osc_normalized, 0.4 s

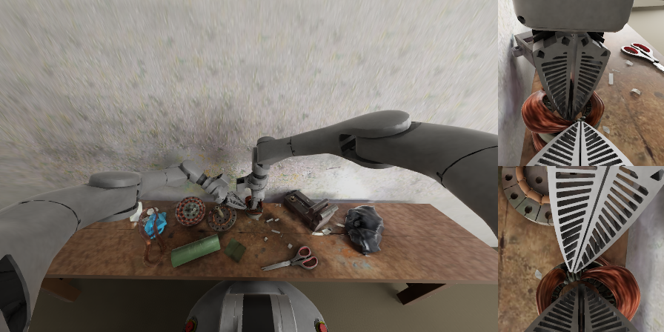R 547 9 52, 12 9 -99, 99 8 13, 3. L 537 58 66, -12 -78 -61, -99 16 0, 0. Base. Camera 42 26 638, 84 1 -54, 1 -100 0

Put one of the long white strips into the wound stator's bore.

[-0.003, -0.007, -0.017, -0.005, 0.000, 0.002, 0.98, 0.000, 0.000, 0.000, 0.000, 0.000, 0.000, 1.00, 0.000, 0.000, 0.000]
